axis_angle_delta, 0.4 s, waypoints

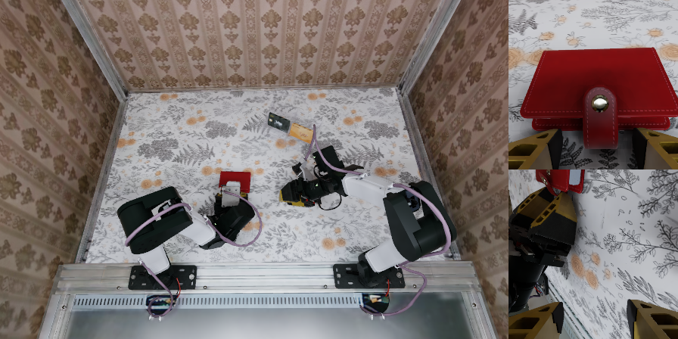R 218 -76 71, -6 78 -62, 10 -61 -78, 45. L 261 102 16, 88 -2 -47, -4 -100 -3, 49. Camera -166 -1 954, 49 3 -87, 0 -100 -3

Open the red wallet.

right position: -0.2 0.0 0.0; rotation: 0.08 0.56 0.83 0.2; gripper: 4.4
left position: 0.2 -0.4 0.0; rotation: -0.76 -0.08 -0.65 1.0; gripper: 5.0
